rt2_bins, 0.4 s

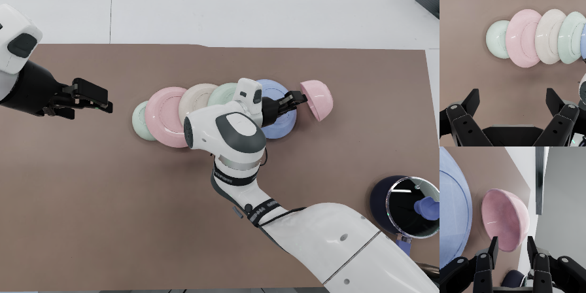R 692 -226 127, 35 -84 -41, 16 -37 91, 42. L 606 253 292, 1 -26 -96, 7 -96 26, 88. Camera 459 6 755, 17 -2 -99, 0 -100 2

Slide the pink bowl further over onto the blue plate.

0 139 103 127 128 128 128 132 128 128 128 128 128 128 0
